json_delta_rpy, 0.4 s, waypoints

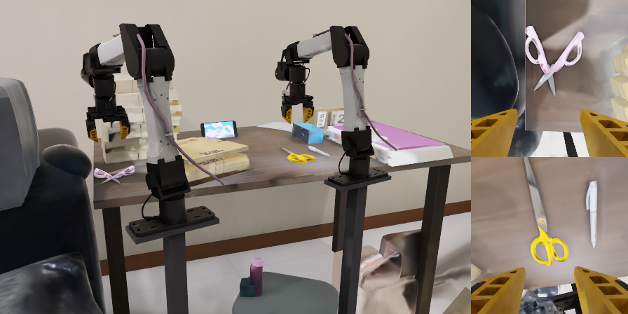R 312 -308 137, -3 0 -100, -36 -93 1, 51. L 372 359 147, 26 -6 -96, -15 -99 1, 65. Camera -859 632 433, 83 -48 -28, -50 -86 -1

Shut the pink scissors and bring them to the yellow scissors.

{"right": {"position": {"x": 2.8, "y": -1.3, "z": 11.3}, "rotation": {"roll": 0.0, "pitch": -1.6, "yaw": 0.0}, "grip": 0.56}, "left": {"position": {"x": 17.3, "y": -1.5, "z": -46.9}, "rotation": {"roll": 1.3, "pitch": 3.9, "yaw": -4.1}, "grip": 0.68}}
